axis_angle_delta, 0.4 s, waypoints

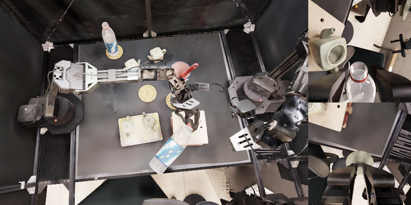R -238 -271 273, 0 -1 -100, 25 -97 1, 7. L -160 -114 233, -76 -30 -58, -49 -32 81, 35. Camera -273 28 933, 30 -2 -95, -10 -100 -1

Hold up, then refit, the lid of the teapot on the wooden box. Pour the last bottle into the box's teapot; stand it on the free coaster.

right position: 0.0 0.0 0.0; rotation: 0.18 0.36 0.92 0.1; gripper: 0.0
left position: -0.3 -0.1 -1.0; rotation: 0.62 0.78 0.01 17.6; gripper: 0.0
